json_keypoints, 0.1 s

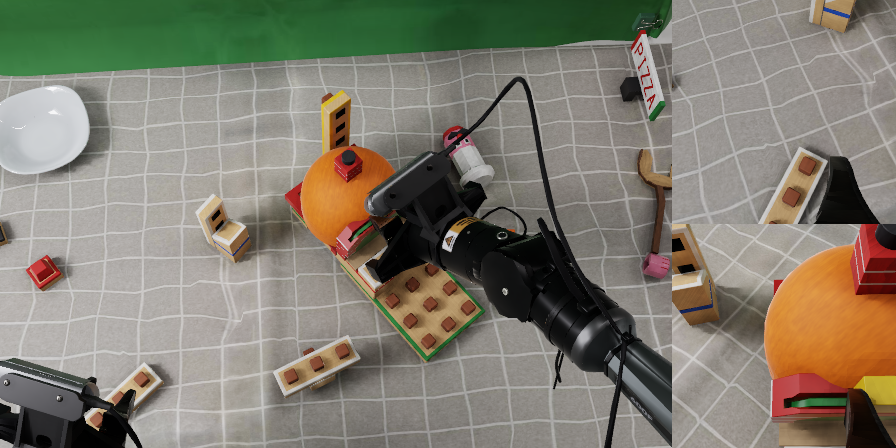R 424 -41 142, 57 43 -70, 59 -81 -1, 25. L 242 250 173, 66 -24 -71, -35 -94 -1, 34. Camera 94 41 929, 38 -3 -92, -7 -100 0
{"right": {"points": [355.4, -92.6, 225.9, 410.7, -23.2, 142.0, 437.1, -59.7, 141.3]}, "left": {"points": [162.6, 278.6, 258.5, 232.5, 224.6, 173.0, 251.2, 274.8, 173.3]}}

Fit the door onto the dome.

{"right": {"points": [356.0, -92.4, 222.4, 415.6, -28.8, 138.5, 434.1, -54.2, 138.2]}, "left": {"points": [162.6, 278.7, 258.6, 232.8, 225.1, 173.1, 251.1, 274.5, 173.4]}}
